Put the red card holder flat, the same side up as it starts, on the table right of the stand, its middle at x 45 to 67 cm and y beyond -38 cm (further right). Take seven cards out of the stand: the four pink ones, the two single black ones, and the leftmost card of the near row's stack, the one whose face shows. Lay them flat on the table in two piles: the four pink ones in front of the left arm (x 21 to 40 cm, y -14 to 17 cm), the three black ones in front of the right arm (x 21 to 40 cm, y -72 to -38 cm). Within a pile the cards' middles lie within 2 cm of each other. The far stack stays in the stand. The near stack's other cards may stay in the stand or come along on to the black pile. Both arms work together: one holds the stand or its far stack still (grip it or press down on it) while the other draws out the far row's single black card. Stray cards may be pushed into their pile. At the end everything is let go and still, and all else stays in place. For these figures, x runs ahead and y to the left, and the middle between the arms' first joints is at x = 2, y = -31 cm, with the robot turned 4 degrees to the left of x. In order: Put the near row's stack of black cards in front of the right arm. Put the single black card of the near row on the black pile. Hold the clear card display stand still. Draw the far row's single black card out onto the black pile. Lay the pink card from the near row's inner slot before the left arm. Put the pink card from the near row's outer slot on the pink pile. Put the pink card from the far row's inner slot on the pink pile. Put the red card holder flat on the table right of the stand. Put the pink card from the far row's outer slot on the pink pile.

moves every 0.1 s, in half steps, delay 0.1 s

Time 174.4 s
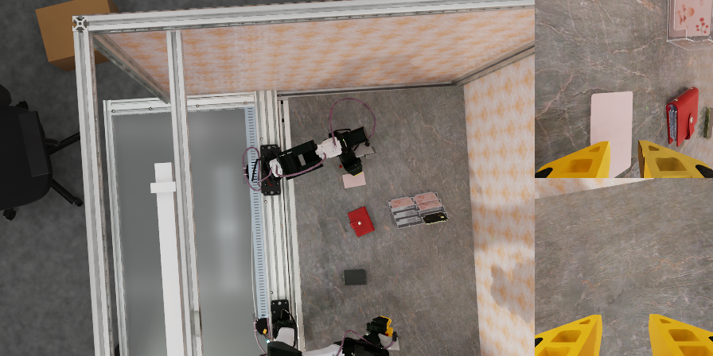C591 R626960113574559533522525406031 L601987253550564441516427434018

L567432440533502511500
L597464423548496518500
L614488425557488521500
L624512436564480523500
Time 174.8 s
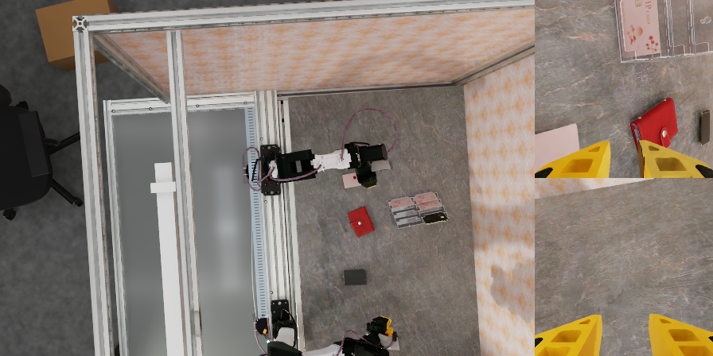C591 R626960113574559533522525406031 L611975242547570445508435424018

L624524445568476523500
L614522455569474521500
L607516463567476518500
L572520486556476516505
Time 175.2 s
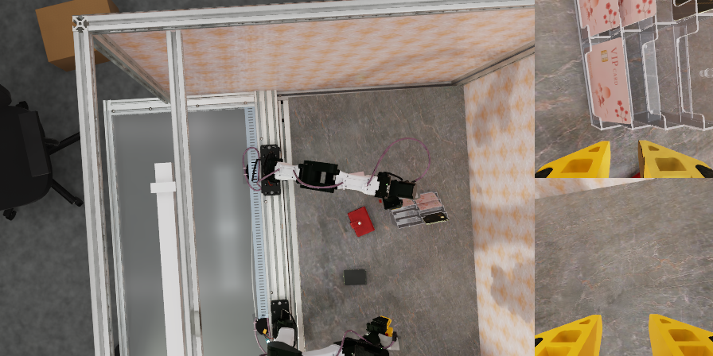C591 R626960113574559533522525406031 L637976223542586470510463408018

L539528505546478517505
L503530525534480517500
L496522533525484513500
L492512528516486508500
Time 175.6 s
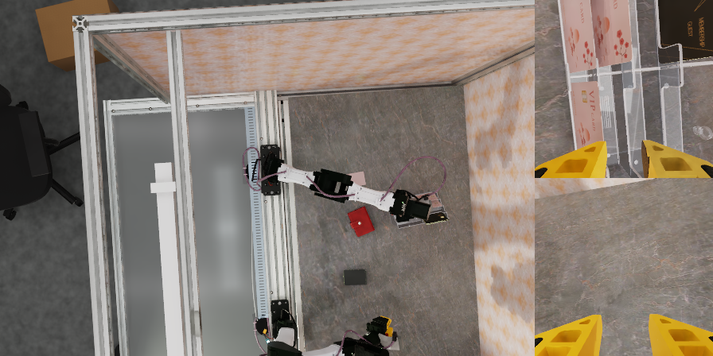C591 R626960113574559533522525406031 L645979218538591486515479403023

L498502522512488503500
L503500518511490502500
L501500517511490502500
L501500517511490502500
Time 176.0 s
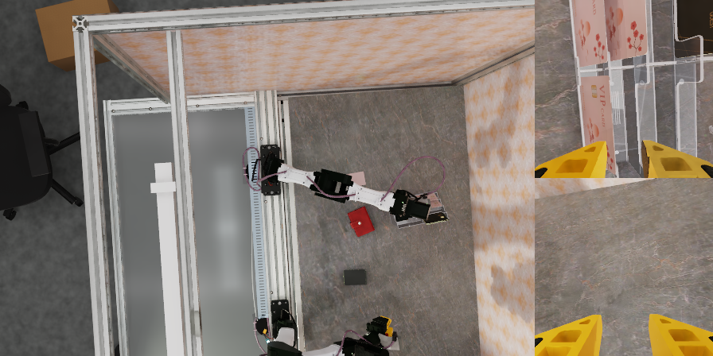C591 R626960113574559533522525406031 L644980219537592489517482403023

L502502513509492501500
L502502508506494501500
L501504506
hold
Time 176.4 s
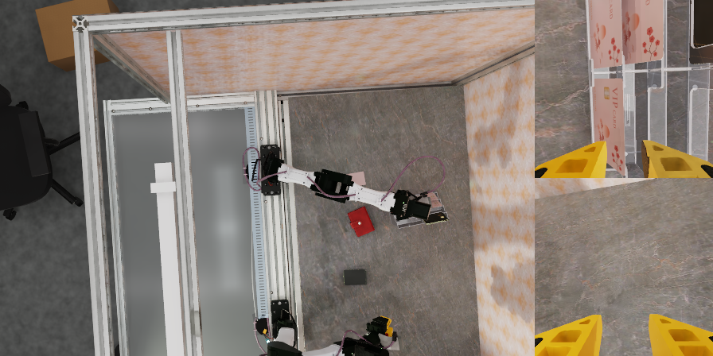C591 R626960113574559533522525406031 L644980221537593494520485403023

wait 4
L501502498
L503504499502502501500
L503518499504502500500
L503532502506502501500
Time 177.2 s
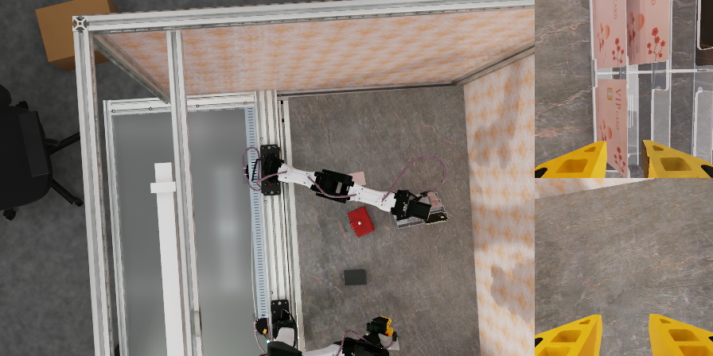C591 R626960113574559533522525406031 L645981222536593495521486403023

L501544503
L502550501
L501544498
L501536498
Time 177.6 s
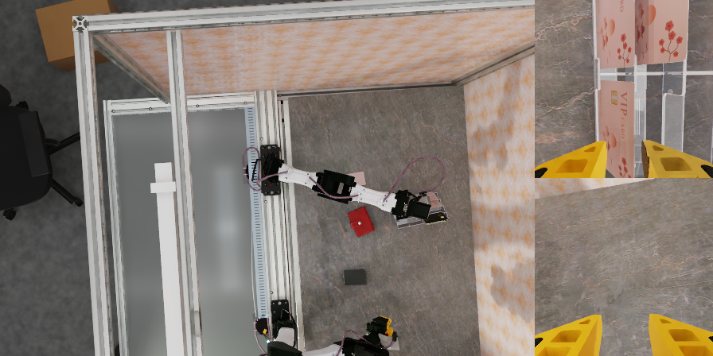C591 R626960113574559533522525406031 L645984222535594497522488403023

L502524497
L502516497
L501514498
L499516497
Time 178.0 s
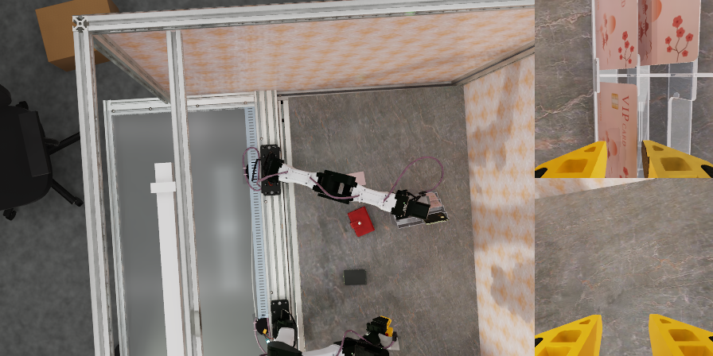C591 R626960113574559533522525406031 L645987223535593497522489403023

L498512499
L499506497
hold
hold
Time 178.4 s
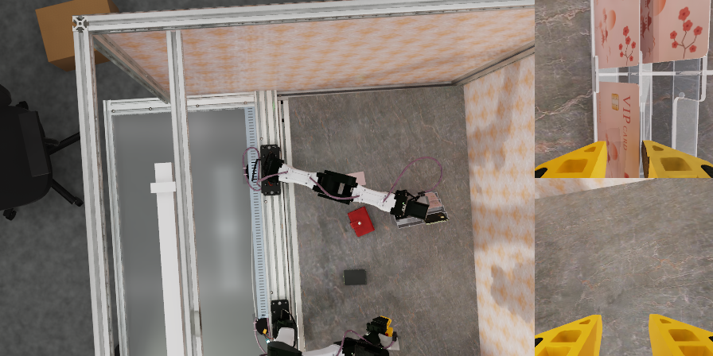C591 R626960113574559533522525406031 L645989222536593497522489403023

hold
hold
hold
L502500504503500499500
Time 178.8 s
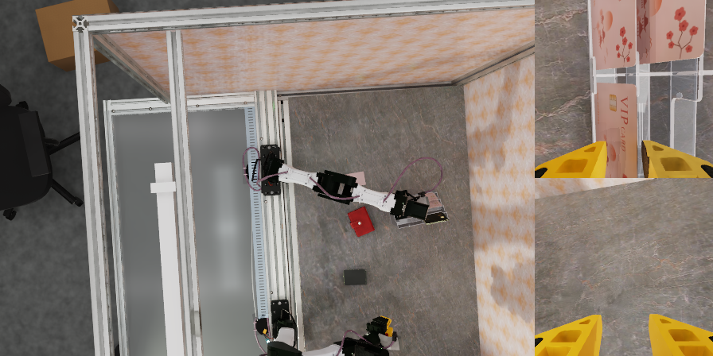C591 R626960113574559533522525406031 L645989222536593497521489403023

L506498506504500498500
L513494513509500494500
L520492517512500488500
L515492518512500491500
L507496519512498496500
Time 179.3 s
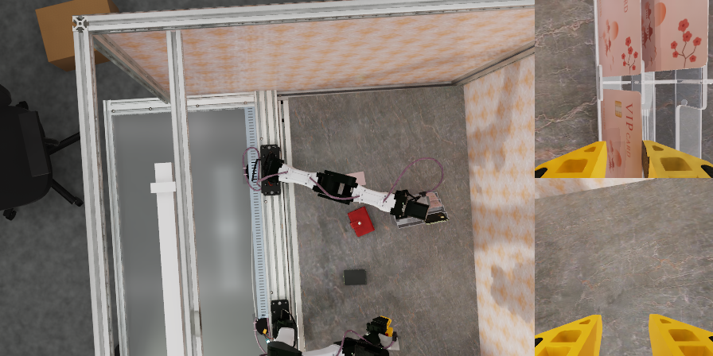C591 R626960113574559533522525406031 L646989223538593500520492402023

L492500514509498505500
L480506509505500510500
L480506506503500511495
L481504505501500510495
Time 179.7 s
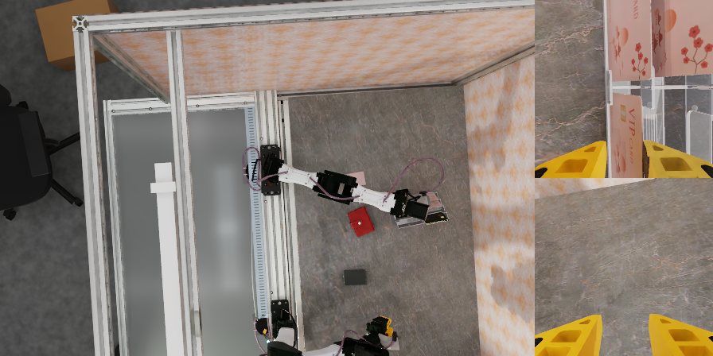C591 R626960113574559533522525406031 L646989225539592504520496402022

L485502505502500508491
L486502503500500507494
L486502503500500507485
L489502503500500507488
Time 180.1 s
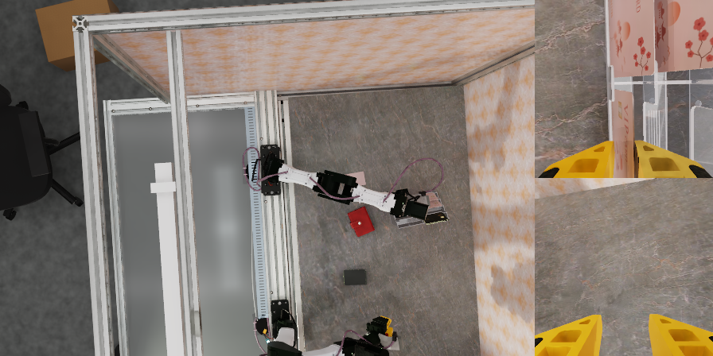C591 R626960113574559533522525406031 L646989225538593504520496402007

L489500503
L494498501
L497490501500500500500
L498480499
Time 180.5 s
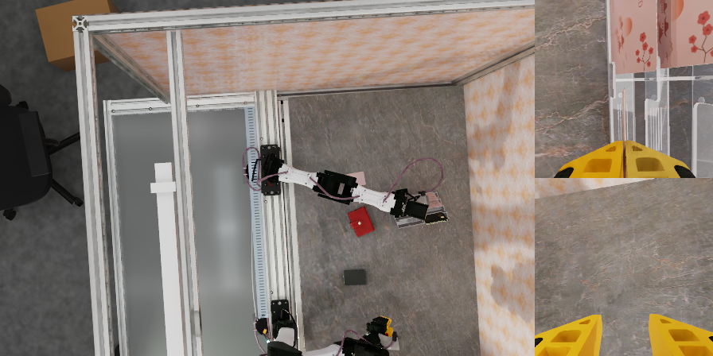C591 R626960113574559533522525406031 L645989226537593505520497402000

L503450499496500491500
L506418499496500483500
L509398496494500480500
L512378496492500474500
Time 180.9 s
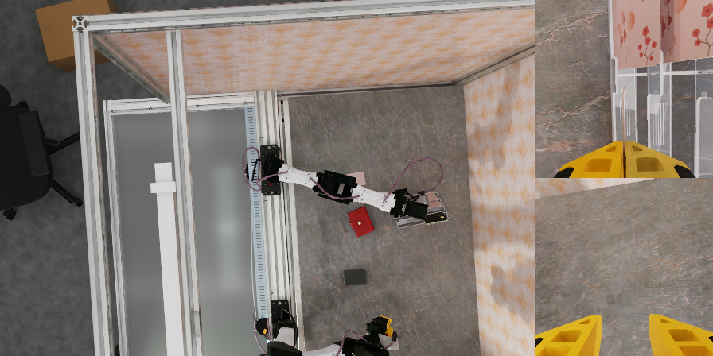C591 R626960113574559533522525406031 L644988226535593505520497402000

L512384496492500474500
L512398496492500479500
L490406505483500482500
L469406516474500484500
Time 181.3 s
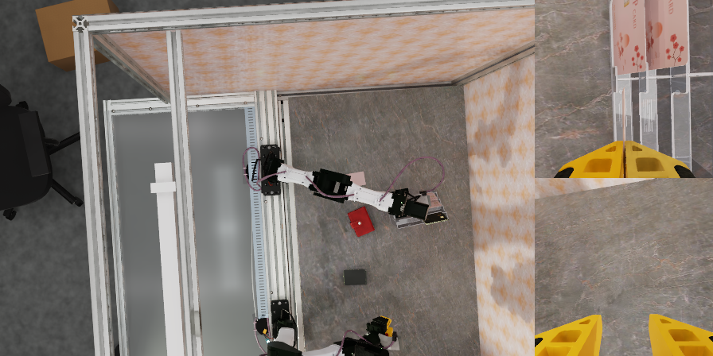C591 R626960113574559533522525406031 L644979226540592504520495402000

L426412532456500484500
L403420551439500481500
L387434557427502478500
L390440549419504471500
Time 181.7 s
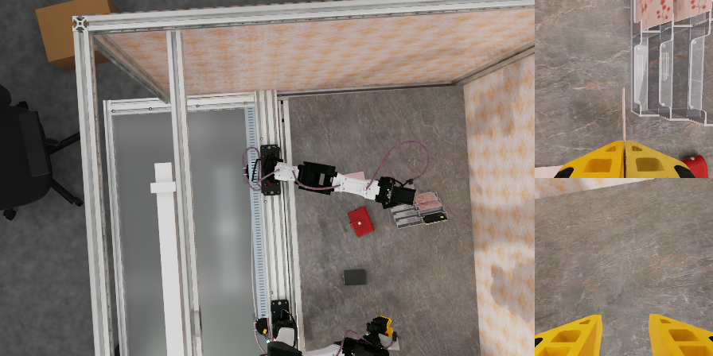C591 R626960113574559533522525406031 L627974234537592489524479405000

L396456535418508468500
L399468527418512466500
L423498514429514466500
L442524506441516466500
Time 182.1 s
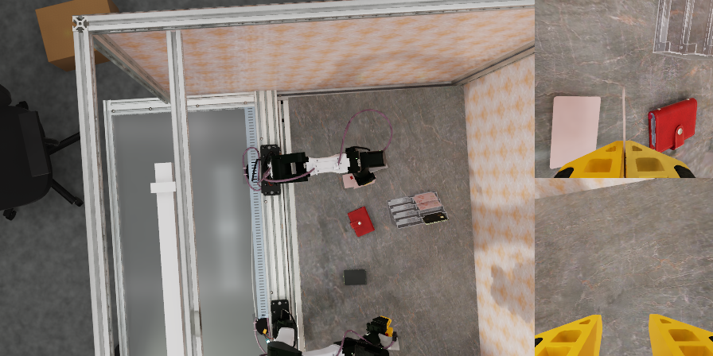C591 R626960113574559533522525406031 L604976246541582459530446421000

L477536491460516466500
L502542485476516466500
L522528488487512468500
L528512493493510470500
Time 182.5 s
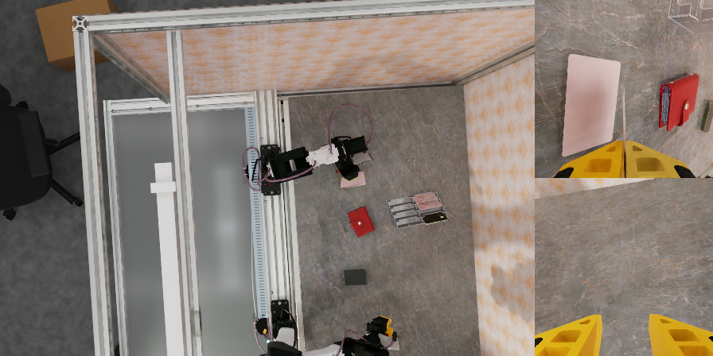C591 R626960113574559533522525406031 L595988247541571443527431433000

L527490498495506471500
L524480499496504476500
L518480497495504481500
L514482497494504482500
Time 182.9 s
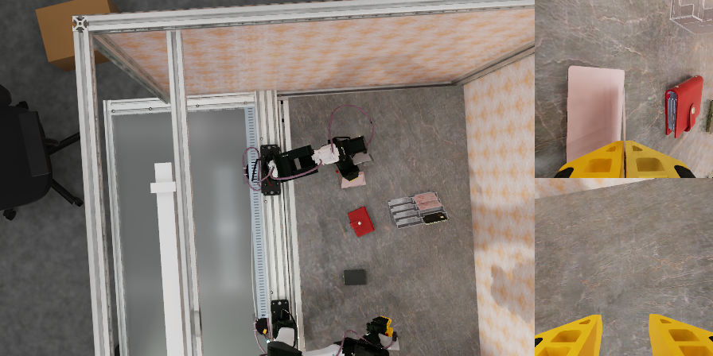C591 R626960113574559533522525406031 L597990246544568442522429433000

L511482497493504484500
L509484496495504485500
L507486497496502488500
L507490497498502492500
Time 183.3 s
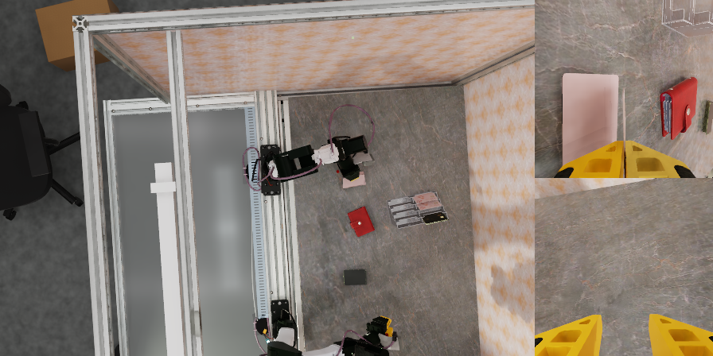C591 R626960113574559533522525406031 L598989246546566441518427434000

L504490500
L504492500
L502494501
L502496501
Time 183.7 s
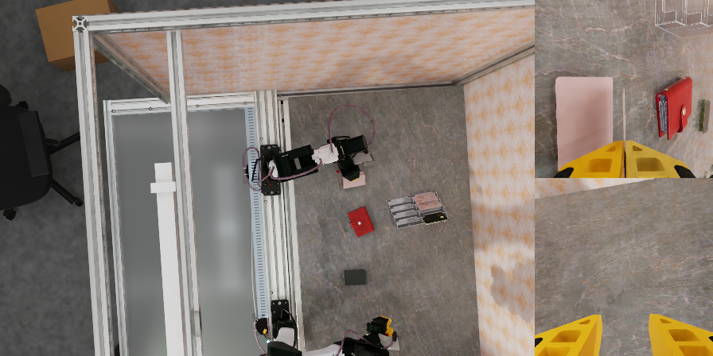C591 R626960113574559533522525406031 L598988246548564439516426434000

L502496501
L502496501
L502496501
L502496501
L502496501
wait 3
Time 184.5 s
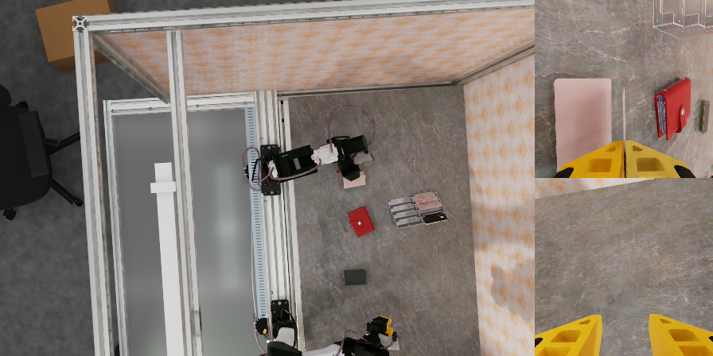C591 R626960113574559533522525406031 L598988246548564440515426434000

hold
L503504502
L505508503
L510520504
L513532506500502500500
L513536506
L510532504
L510518504500500500518
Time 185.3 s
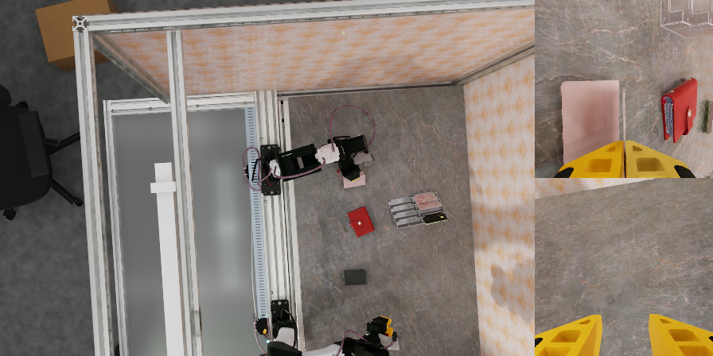C591 R626960113574559533522525406031 L599990246547564439515426434000

L510512504500500500518
L506514501499500502513
L505514503
R498500511498494499500 L504506509
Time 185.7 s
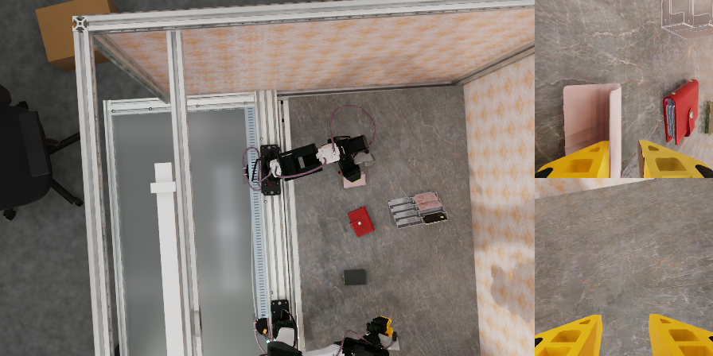C591 R626960113574559533522525406031 L599991246548564439515426434018

R496500521497488498500 L502496515
R487500560486470496515 L499468532
R478500597477450495515 L490452543
R467500637466430493519 L495426527499502502500
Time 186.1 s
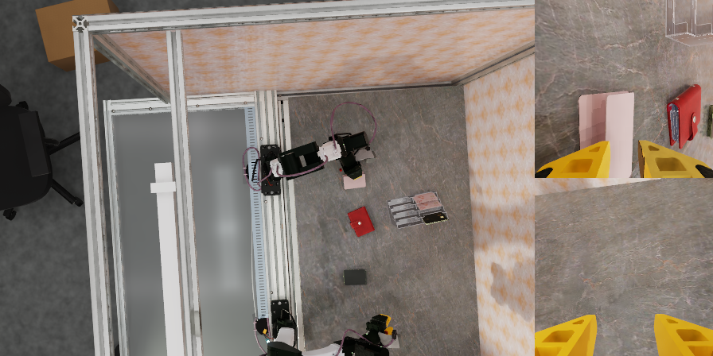C591 R626960115574559534525523406038 L601991249549564440515427433018

R462502653460418492512 L502406504502504501500
R456506659455412493519 L537400467510502499500
R452512658452410494513 L566406447519498500500
R447514655450410493519 L599444432527490502500
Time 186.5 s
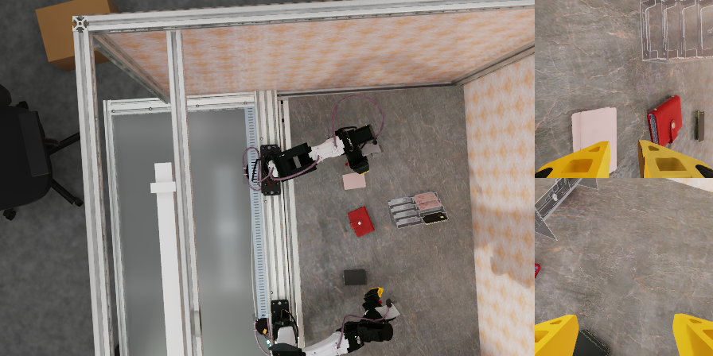C591 R622959143558563552566503425066 L607976253552564443510429430018

R445518650449412492513 L619474437534482502500
R443522646448412494517 L636500448539474501500
R441528642447412495511 L649518456542470497500
R438548638444410496506 L655516462545468492500
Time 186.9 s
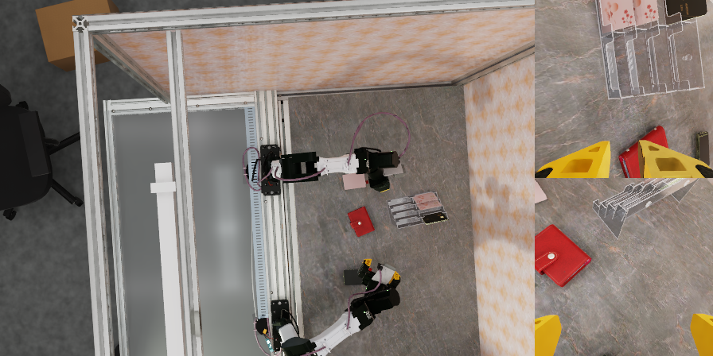C591 R617958171536572559592483464089 L625970238553571453507441419018

R434570633444410496500 L660506462545468488500
R436604615445416497500 L661500463547468484505
R437628598447422498500 L657502463546468486505
R447626559457442502500 L634514470545470492500
